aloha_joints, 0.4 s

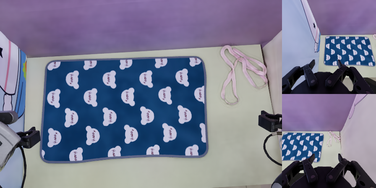R joints -1 -64 -9 -162 -5 126 -5, 350 -352 407, 48 1 -88, 1 -100 -1, 89. L joints 7 -62 5 -164 -1 127 11, 347 358 387, 45 -2 -89, -2 -100 1, 89. Camera 201 30 1223, 26 -2 -96, -6 -100 0
[0.120, -1.090, 0.084, -2.855, -0.023, 2.217, 0.190, 1.00, -0.012, -1.119, -0.150, -2.827, -0.088, 2.203, -0.095, 0.99]

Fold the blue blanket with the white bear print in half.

[0.120, -1.052, 0.070, -2.879, -0.022, 2.205, 0.180, 0.51, 0.012, -1.095, -0.100, -2.854, -0.068, 2.170, -0.044, 0.50]
